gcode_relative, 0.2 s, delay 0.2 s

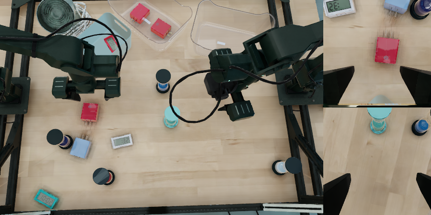R -69 -170 172, -7 33 -94, 97 23 1, 79. L -38 188 78, -16 1 -99, 1 100 0, 78. Camera -308 -4 909, 27 -2 -96, -4 -100 1

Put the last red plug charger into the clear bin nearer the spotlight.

T1 G91 G1 X0.0 Y0.0 Z0.0 A0.0 B0.0 C0.0 S79.3
T2 G91 G1 X-0.1 Y-0.1 Z0.0 A-0.3 B0.1 C0.0 S78.9
